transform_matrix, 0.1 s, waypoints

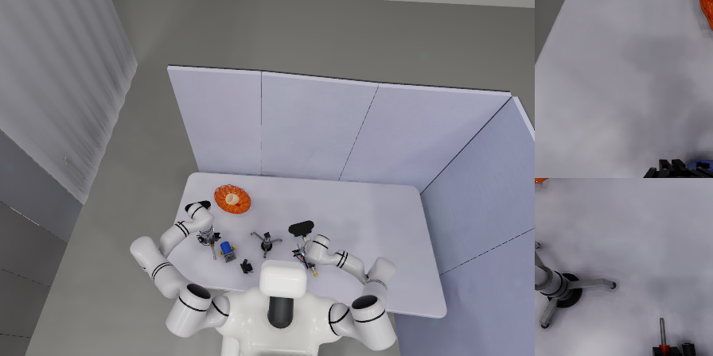R 310 -99 57, 25 9 -96, 34 -94 0, 10. L 328 286 56, 4 1 -100, 31 -95 1, 7. Camera -119 42 1399, 50 1 -86, 6 -100 2
right matrix: 0.908 0.336 0.251 0.310 0.324 -0.942 0.092 -0.099 0.267 -0.002 -0.964 0.057; gripper: 0.010
left matrix: 0.951 0.308 0.040 0.328 0.308 -0.951 0.008 0.286 0.040 0.005 -0.999 0.056; gripper: 0.007

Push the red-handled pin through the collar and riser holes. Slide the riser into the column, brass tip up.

right matrix: 0.913 0.369 0.176 0.302 0.316 -0.910 0.269 -0.063 0.260 -0.190 -0.947 0.082; gripper: 0.000
left matrix: 0.979 0.167 0.114 0.329 0.181 -0.975 -0.128 0.264 0.089 0.146 -0.985 0.076; gripper: 0.000
